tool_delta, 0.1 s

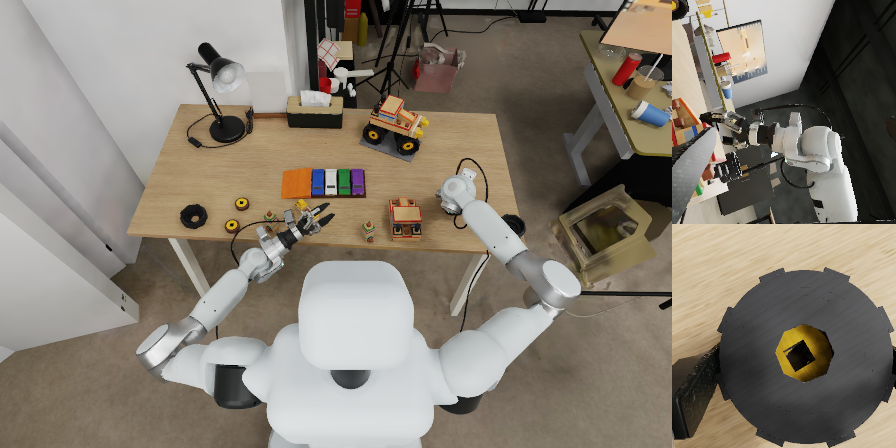R 421 1141 834, 26 86 44, 87 -1 -50, 92. L -16 1003 714, 83 -26 49, -13 -95 -28, 100. Camera 1177, 0 84 55, 100 1 0

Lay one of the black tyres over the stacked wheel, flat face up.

R493499511500499500485 L500500500500500500501
